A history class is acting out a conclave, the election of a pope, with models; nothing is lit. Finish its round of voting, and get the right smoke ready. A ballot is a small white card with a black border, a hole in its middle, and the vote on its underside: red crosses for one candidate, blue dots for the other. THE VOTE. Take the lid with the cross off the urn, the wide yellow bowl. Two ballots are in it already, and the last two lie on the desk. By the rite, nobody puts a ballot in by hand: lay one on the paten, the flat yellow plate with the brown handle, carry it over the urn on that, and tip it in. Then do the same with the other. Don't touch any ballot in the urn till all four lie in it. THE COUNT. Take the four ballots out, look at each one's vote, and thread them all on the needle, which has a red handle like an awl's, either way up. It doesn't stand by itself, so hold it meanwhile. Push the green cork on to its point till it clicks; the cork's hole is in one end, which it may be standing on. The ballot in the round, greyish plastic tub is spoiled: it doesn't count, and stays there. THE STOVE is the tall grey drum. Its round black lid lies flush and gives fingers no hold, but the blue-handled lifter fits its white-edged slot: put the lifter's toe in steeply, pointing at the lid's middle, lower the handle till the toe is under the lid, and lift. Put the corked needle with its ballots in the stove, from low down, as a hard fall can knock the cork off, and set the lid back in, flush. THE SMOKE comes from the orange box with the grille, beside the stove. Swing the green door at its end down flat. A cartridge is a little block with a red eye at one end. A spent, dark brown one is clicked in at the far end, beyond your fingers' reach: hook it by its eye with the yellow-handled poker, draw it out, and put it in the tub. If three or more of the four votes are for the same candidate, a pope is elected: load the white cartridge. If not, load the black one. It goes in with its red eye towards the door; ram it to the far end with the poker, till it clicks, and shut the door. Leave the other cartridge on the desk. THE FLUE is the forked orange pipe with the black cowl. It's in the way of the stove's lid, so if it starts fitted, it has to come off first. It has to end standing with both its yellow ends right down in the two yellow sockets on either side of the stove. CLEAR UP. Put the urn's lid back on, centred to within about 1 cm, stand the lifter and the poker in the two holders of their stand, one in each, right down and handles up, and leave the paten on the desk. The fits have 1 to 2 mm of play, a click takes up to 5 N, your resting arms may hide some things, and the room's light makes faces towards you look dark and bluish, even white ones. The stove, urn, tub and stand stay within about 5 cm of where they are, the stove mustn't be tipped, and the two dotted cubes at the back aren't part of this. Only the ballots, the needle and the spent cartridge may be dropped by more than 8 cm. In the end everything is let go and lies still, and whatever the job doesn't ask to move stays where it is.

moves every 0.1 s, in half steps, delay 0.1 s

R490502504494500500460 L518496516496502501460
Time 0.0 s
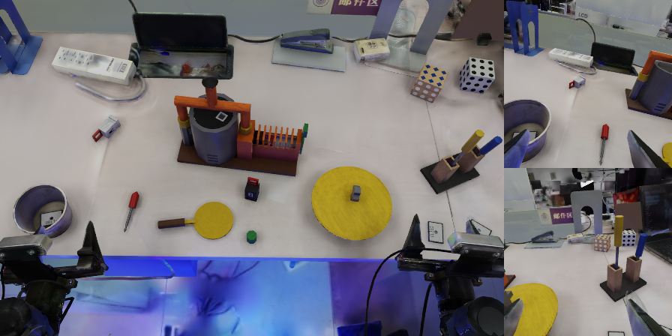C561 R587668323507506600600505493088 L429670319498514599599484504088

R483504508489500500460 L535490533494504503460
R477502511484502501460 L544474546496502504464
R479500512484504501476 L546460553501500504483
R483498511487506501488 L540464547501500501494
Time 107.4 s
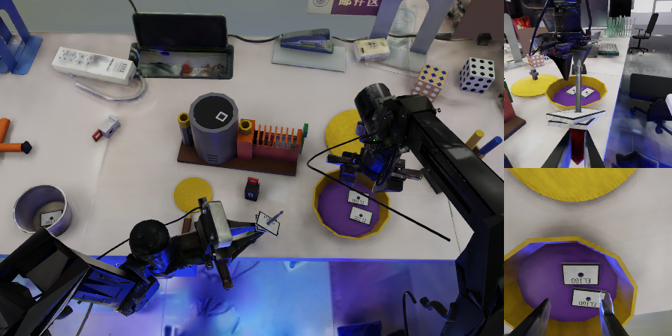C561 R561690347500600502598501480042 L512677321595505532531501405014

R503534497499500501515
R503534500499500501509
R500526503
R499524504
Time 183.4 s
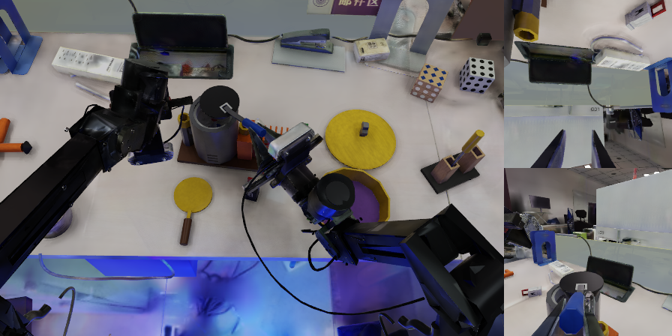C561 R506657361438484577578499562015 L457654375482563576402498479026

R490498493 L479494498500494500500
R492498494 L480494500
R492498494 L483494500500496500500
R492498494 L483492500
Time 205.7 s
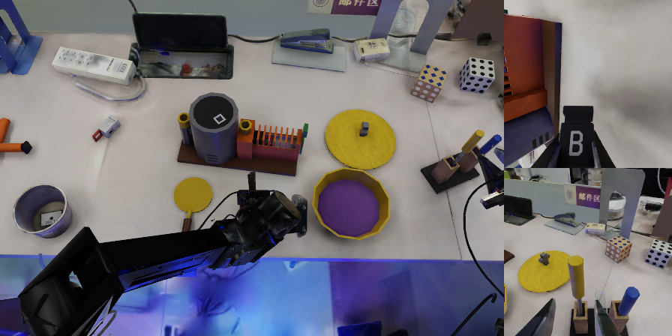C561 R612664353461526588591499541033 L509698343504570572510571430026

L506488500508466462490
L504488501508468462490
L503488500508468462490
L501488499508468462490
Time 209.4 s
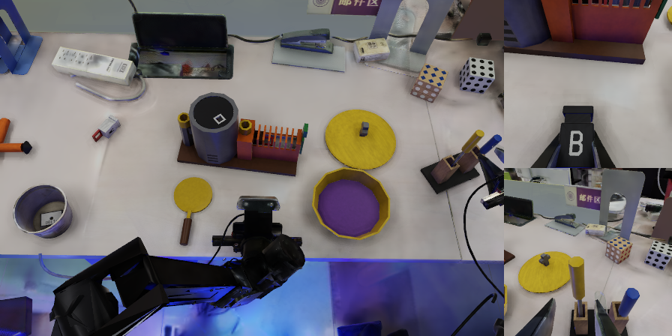C561 R612663353461526588591499541033 L510705339501550587600501499026

hold
R496506510 L500500500500500500519
R491510520 L500500500500500500519
R490516529 L500500500500500500516
R489520532500502497500
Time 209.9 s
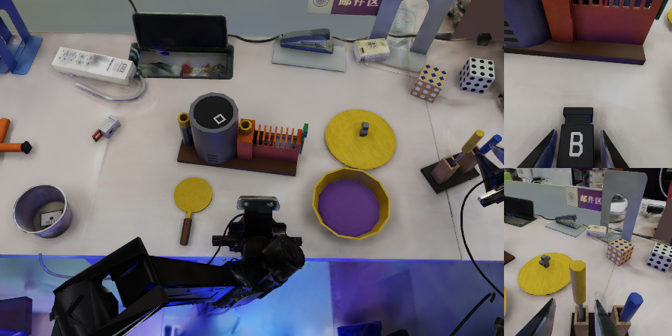C561 R610664356460525588591499542033 L510704339501550587600501499043

R492518527 L500490492
R495514521 L500482483
R497510517 L500476480
R498508513 L499480487
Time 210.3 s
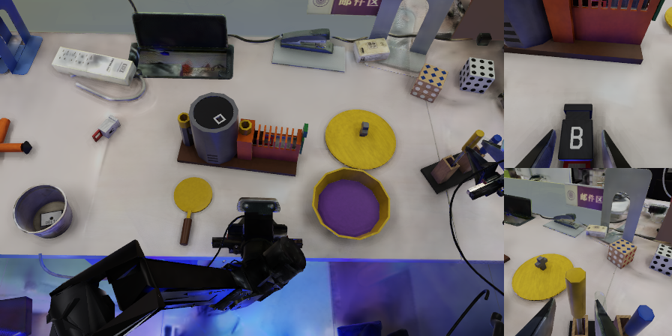C561 R608667360460525588591497542033 L510702337501550587600500498043

R500508511 L496486490
R501508510 L497488489
R501508510 L499486487
R500506511 L497484489
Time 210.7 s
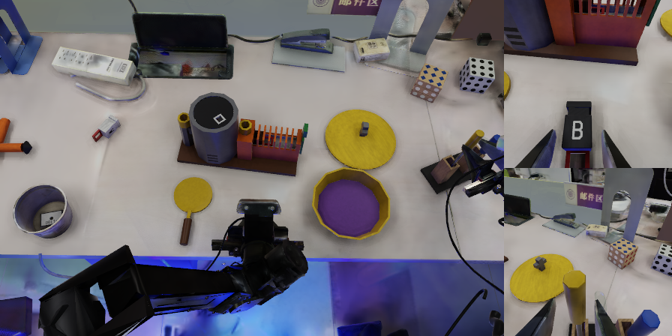C561 R608668361460526588591498542033 L510700335501550587600500499043

R500506511 L497484489
R500504508 L497488491
R503502506 L497494494
R503502506 L497496497
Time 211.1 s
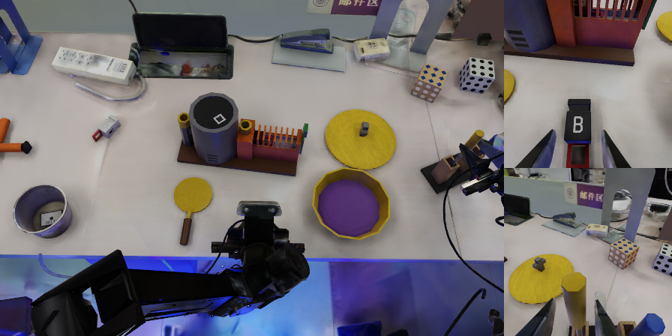C561 R607668362460526588591498542033 L510698334501550587600500499043

R503502506 L499496499
R504502504 L499496499
L499496499
hold
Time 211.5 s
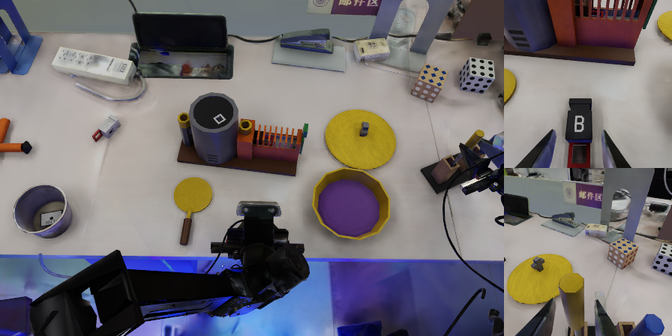C561 R608668362461526588591498541033 L510698334501550587600501499043

hold
hold
hold
R500500500501500501467
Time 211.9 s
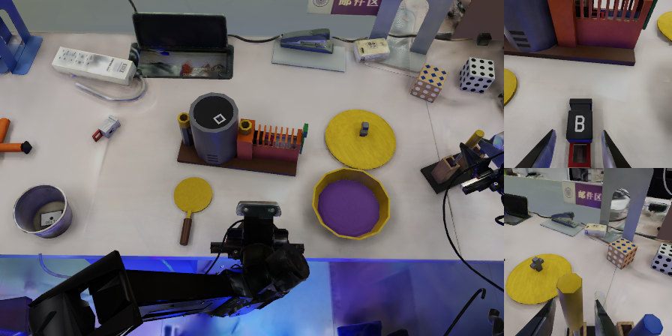C561 R608668362461526588591497541033 L510698334501550587600501499043

R500500500501500501467
R499500499500500500480
R499502499500500500486
R499502499499500501486
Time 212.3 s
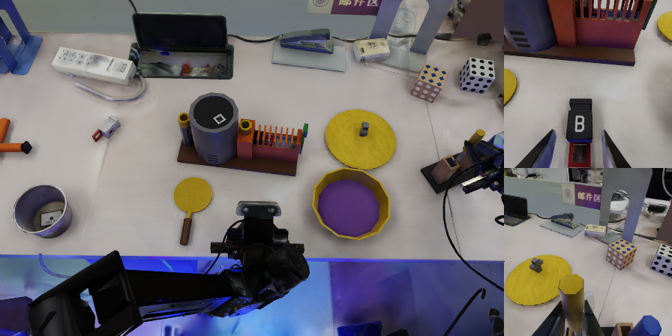C561 R608668362461525589591497541015 L510698334501550587600501499043

R499500499500500500486
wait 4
R499482501499498501490 L515484507499506501538
R497462503 L532468513500510500538
R497434503 L549456519500516500525
R497418500 L553456518499520501507
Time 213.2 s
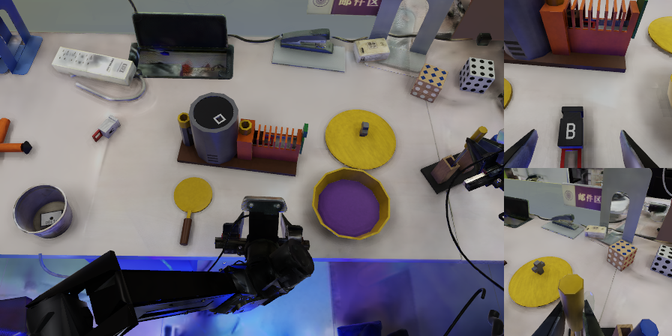C561 R608663363461526588591498541015 L515693336505549587600500495081

R499424499 L552458517497520503500
R497434497 L549460517499520501500
R493460498496500507490 L545464515499518501500
R490478501491502511490 L542468515499516501500
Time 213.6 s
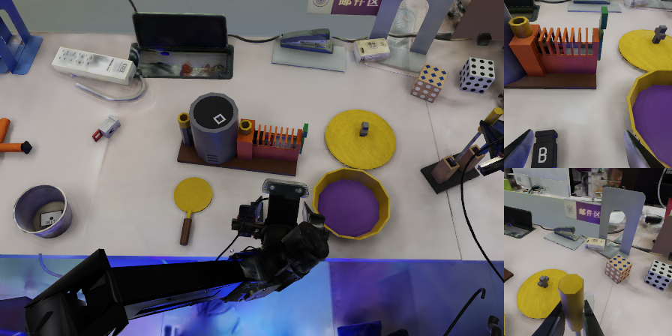C561 R607650363461526588591499541015 L524684339514549586599500485082

R484492504483506519490 L541472511497516503500
R482496504478508526490 L538478511497516503500
R479496504474512531490 L535482511497514503500
R480500505472512532490 L532482511497514503500
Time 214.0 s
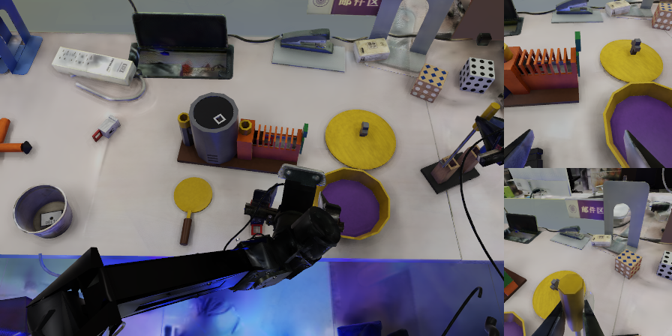C561 R604650363460532586592517536015 L530678341520549585597500477082

R479498507471514531490 L531484509499512501500
R477500505471514531490 L530486508499512501500
R477502505471516531490 L528488506499512501500
R477502505470516529490 L527488508499512501500
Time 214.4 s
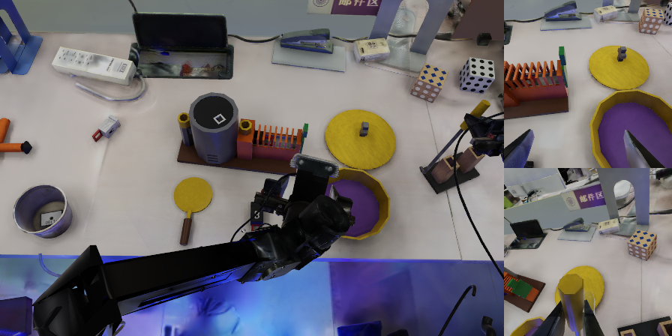C561 R599651364460540583589540523015 L535674343524549584596500472082

R477500505470518529490 L524488508499510501500
R477502505470518529490 L524490508499510501500
R479508507468518528490 L523492506499510501500
R479508507468518528490 L521494505499508501500
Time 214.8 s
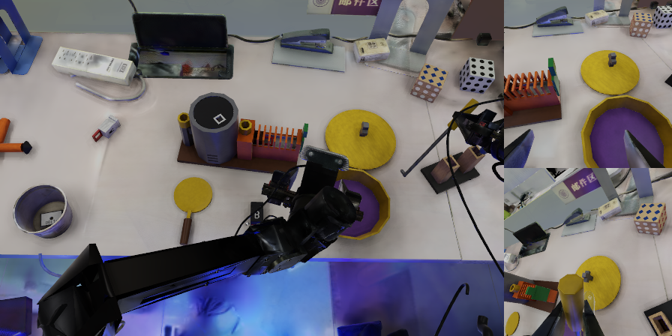C561 R595652365461549578582557505015 L538671344528549583595500468082

R476506507468520525490 L520494506499508501500
R476506507468522525490 L518494505499508501500
R476508507467522523490 L518494505499508501500
R477510505467524523490 L518494505499508501500
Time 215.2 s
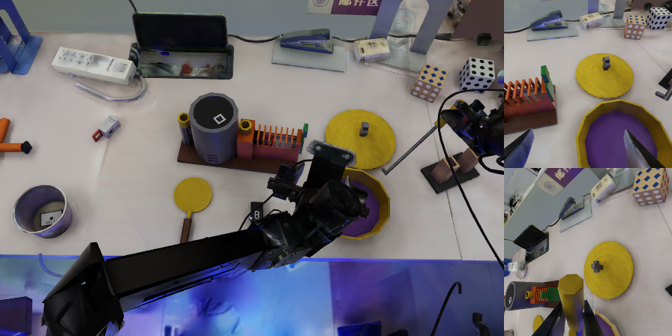C561 R590653366463558572572567483015 L541669345530549582594500466082

R477512505467524521490 L515496505499508501500
R476510507467526521490 L515498505499508501500
R476512507469526519490 L515498505499506501500
R474512505467528518490 L516498502500506500500
